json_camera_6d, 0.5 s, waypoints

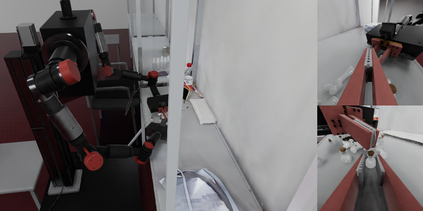R 47 103 1335, 32 -29 90, 94 19 -27, 16. L 45 68 1326, 31 70 -64, -95 17 -27, 0. Camera 844, 0 -83 -56
{"right": {"position": [0.047, 0.103, 1.335], "rotation": [0.092, -0.939, -0.332, 0.943, 0.190, -0.275], "gripper": 0.016}, "left": {"position": [0.045, 0.068, 1.326], "rotation": [0.077, -0.689, -0.721, -0.948, 0.173, -0.266], "gripper": 0.000}}

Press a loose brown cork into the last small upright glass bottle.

{"right": {"position": [0.047, 0.103, 1.335], "rotation": [0.092, -0.939, -0.332, 0.943, 0.190, -0.275], "gripper": 0.012}, "left": {"position": [0.046, 0.059, 1.321], "rotation": [0.074, -0.689, -0.721, -0.949, 0.175, -0.264], "gripper": 0.000}}
